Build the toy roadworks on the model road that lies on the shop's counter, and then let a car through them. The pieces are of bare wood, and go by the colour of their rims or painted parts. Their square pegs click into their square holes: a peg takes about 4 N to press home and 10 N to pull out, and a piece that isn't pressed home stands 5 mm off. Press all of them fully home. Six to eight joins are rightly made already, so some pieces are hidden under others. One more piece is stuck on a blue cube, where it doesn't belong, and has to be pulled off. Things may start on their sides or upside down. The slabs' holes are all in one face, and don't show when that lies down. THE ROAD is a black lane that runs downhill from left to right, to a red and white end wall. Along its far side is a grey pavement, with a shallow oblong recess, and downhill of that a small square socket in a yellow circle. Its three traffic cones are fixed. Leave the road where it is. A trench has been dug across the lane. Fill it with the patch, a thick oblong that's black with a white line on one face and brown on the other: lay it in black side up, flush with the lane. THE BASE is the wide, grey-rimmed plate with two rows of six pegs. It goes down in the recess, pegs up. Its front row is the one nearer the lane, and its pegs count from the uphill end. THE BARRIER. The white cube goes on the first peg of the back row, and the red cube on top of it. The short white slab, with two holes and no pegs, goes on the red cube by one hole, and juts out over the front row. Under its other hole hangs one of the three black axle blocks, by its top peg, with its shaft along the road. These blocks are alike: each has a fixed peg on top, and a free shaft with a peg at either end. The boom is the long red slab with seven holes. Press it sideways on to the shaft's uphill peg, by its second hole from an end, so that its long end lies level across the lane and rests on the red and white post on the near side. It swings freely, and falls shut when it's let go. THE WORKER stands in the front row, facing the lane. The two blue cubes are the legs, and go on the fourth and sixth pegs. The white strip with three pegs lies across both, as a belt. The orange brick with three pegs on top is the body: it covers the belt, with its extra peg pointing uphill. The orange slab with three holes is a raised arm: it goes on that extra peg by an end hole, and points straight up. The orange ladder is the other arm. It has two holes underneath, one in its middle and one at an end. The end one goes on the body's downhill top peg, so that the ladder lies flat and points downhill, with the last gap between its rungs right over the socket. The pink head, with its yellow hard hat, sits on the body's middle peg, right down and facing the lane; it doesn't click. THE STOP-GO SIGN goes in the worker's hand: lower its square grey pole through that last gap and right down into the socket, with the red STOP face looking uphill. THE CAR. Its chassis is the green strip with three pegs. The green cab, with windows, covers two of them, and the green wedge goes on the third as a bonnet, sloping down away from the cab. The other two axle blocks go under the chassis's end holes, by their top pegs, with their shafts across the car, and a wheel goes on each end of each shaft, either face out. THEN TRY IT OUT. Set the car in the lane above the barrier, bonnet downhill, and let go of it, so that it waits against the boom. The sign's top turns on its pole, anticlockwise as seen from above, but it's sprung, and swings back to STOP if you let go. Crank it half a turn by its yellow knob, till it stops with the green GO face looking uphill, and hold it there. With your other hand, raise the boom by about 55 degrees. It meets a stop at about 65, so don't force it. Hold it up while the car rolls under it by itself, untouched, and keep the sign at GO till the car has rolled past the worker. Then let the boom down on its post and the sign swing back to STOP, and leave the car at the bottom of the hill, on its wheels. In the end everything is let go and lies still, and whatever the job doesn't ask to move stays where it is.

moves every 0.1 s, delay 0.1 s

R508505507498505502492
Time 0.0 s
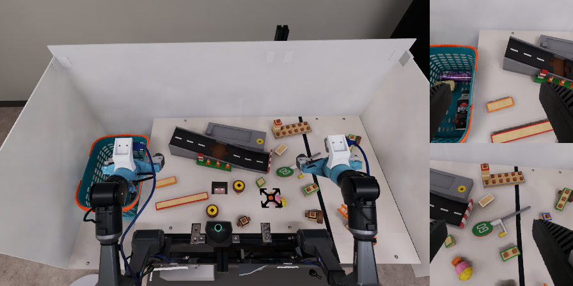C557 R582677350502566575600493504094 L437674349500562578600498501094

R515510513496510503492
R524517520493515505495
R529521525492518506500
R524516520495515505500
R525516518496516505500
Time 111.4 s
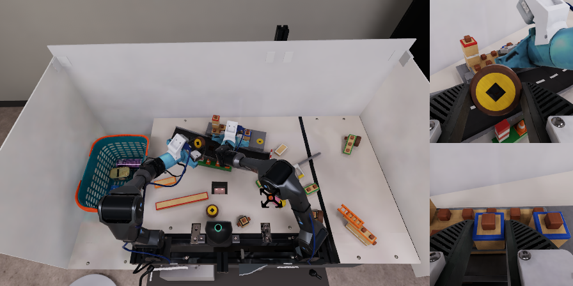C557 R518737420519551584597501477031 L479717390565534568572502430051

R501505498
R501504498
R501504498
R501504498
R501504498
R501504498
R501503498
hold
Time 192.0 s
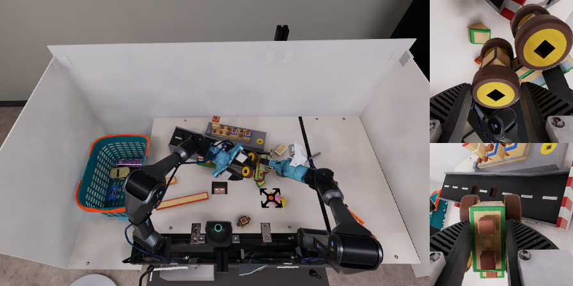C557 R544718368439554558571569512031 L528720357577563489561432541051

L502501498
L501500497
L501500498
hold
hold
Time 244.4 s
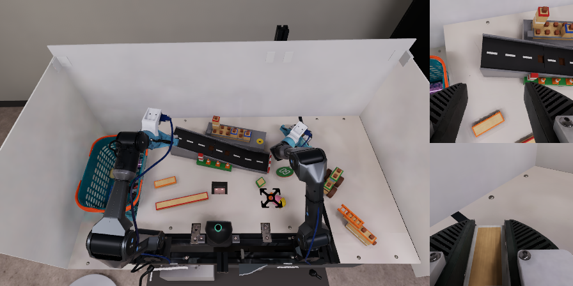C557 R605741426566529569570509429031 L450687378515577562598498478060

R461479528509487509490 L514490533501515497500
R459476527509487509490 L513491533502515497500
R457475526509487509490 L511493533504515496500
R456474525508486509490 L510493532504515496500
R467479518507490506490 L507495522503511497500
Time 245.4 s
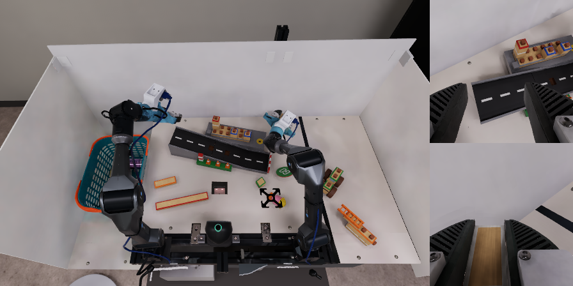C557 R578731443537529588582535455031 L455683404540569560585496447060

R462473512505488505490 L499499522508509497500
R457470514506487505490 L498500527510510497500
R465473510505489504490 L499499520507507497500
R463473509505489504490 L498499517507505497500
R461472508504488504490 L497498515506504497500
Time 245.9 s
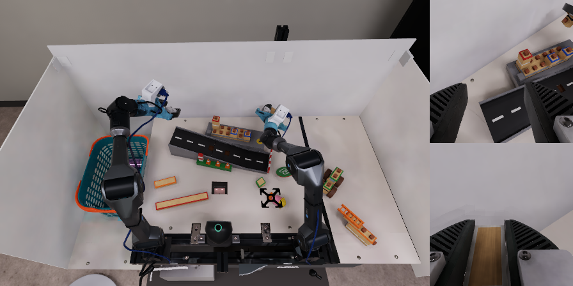C557 R565726447522527594585542468031 L454685413549563560578498438060

R456469509505486504490 L495499516507504498500
R464473506504489503490 L497499512506503498500
R463472504504488503490 L499498507504501499500
R460472503504487503490 L501496503
R455469502504486503490 L501497501
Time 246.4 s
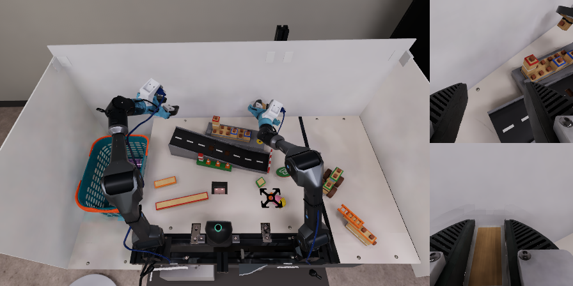C557 R552720450507526596586547482031 L452686418552558562576502435060

R464472501504489502490 L501497500
R463471499504488501490 L501497500
R460471498503487501490 L501498500
R455468497503485501490 L501498500
R464472497503489501490
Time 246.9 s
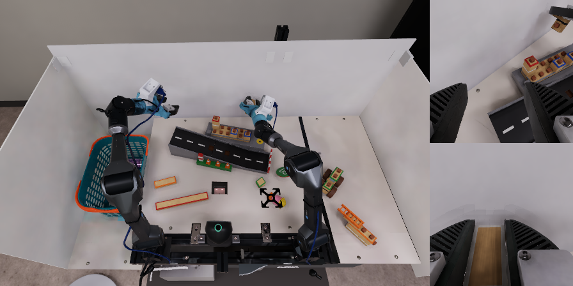C557 R538714451490524597587549496031 L452685418553557563576502435060

R463472494503488500490
R461472493503487499490
R455470491502485499490
R464473492502489499490
R464474489502489498490
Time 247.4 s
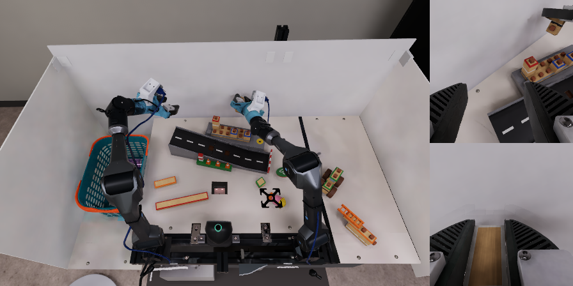C557 R524708450474525593587549511031 L452685418553557563576501435060

R462474487502487496490
R457473485501485495490
R466476487501489496490
R466477484501489494490
R464478482500488491490
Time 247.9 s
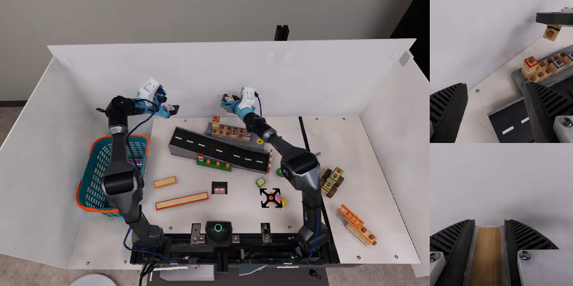C557 R510704446461528588587544525031 L452685418553557563576501435060

R465479482500488492490
R465482479498489487490
R466487478498491483490
R476493480496496479490
R485500484497501476490
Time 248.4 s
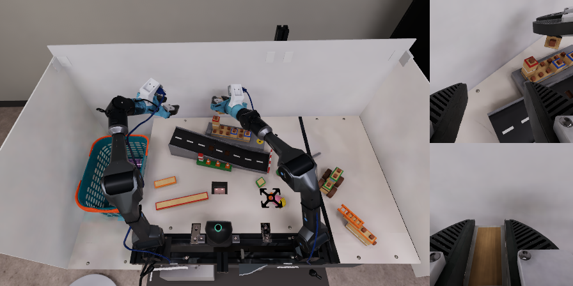C557 R498700439454538580588531536031 L452685418553557563576501435060

R497507491497507478490
R506511497497512479490
R511511501499517483490
R514509503502520485490
R512508502505521489490
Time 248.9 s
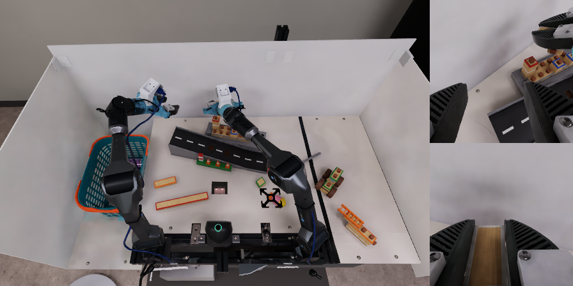C557 R499703437478552582597503524031 L452685418553557563576501435060

R511507502507522492490
R506509501510522495490
R503510499512522498490
R497513496513519500490
R493513495512515502490
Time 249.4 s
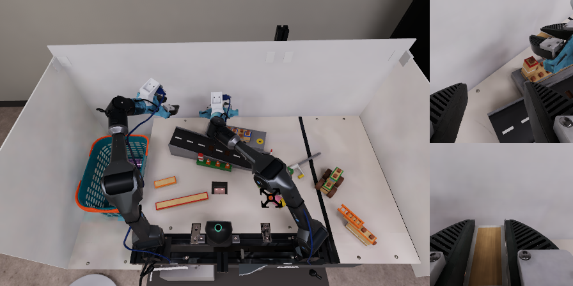C557 R502710438509544590600492494031 L452685418553557563576501435060

R492510494511511503490
R494506495509508503490
R495502495507506502490
R496500496506505502490
R496499495505504502490
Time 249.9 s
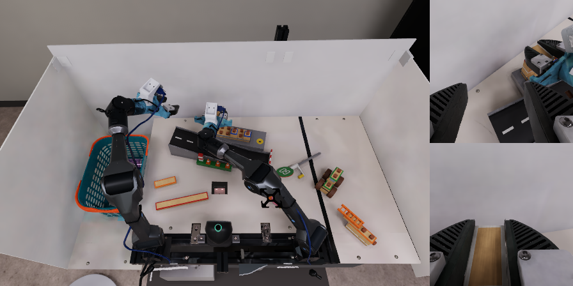C557 R499716437519534592598496481031 L452685418553557563576501435060

R495500495505503501490
R495500495505503501490
R494501495505503501490
R496498495504502501490
R497496496
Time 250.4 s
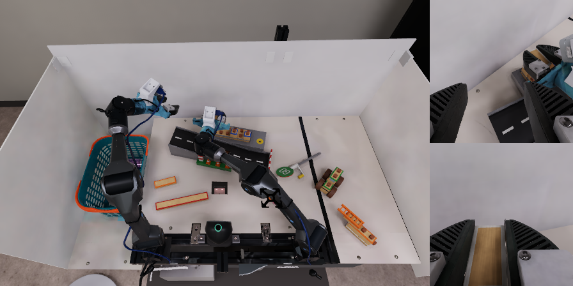C557 R498719436521530593598499478031 L452685418553557563576501435060

R499494497
R499494497
R499495497
R500495497
R499496497
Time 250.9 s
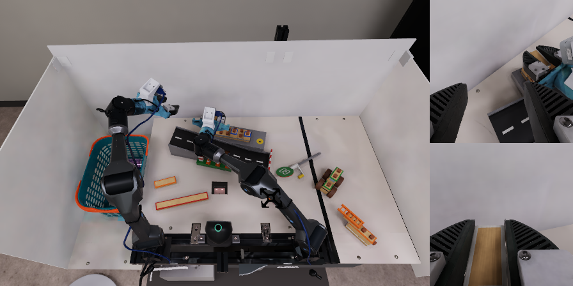C557 R497719436522529593597500477031 L452685418553557563576501435060

R499496498
R500497499
R500498500
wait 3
R501501502
R502504504
R502505504
R501507505
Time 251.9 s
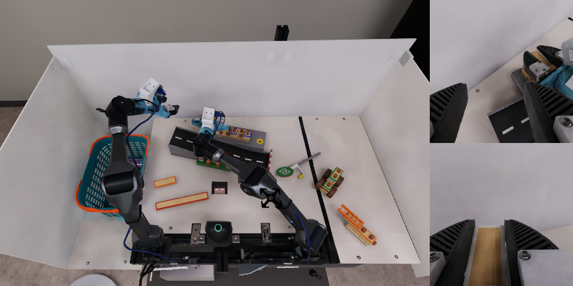C557 R497718435522528594597500477031 L452685418553557563576501435060

R501509506
R501509506
R501508505
R501506505
R501504504
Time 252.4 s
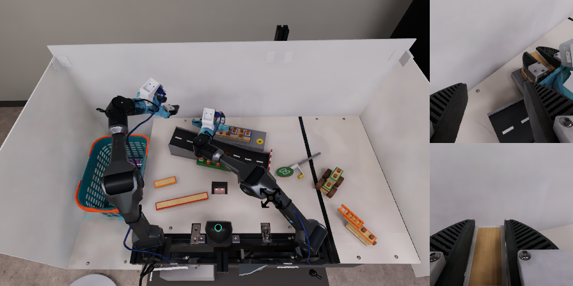C557 R497719435523527593597499477031 L452685418553557563576501435060

R500504504
R500504504
R500504504
R500503502
hold
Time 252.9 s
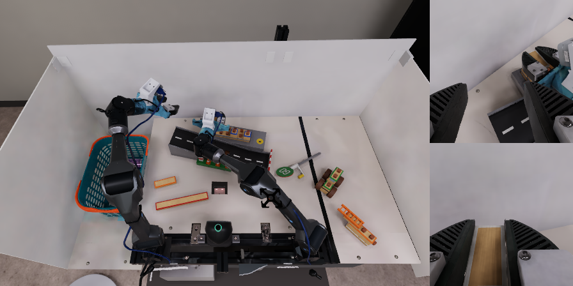C557 R497720436522528594597500477031 L452685418553557563576501435060

hold
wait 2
R500502500
R500504500
R500506500
R500508500
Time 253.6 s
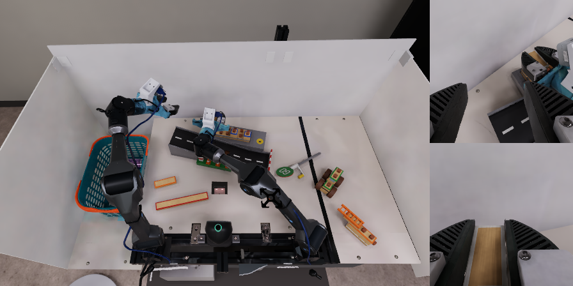C557 R497721437522527594597500477031 L452685418553557563576501435060

R500507500
R500506500
R500505500
R500504500
R500503500
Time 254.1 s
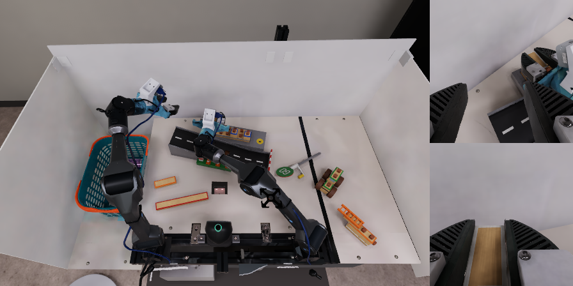C557 R497722437522527594597500477031 L452685418553557563576501435060

R500503499
R500503499
R500503500
R500503499
R500502499
R500502500
R500502500
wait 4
R500498500
R500495500
R500492499
R501490499
R501491499
R501491499
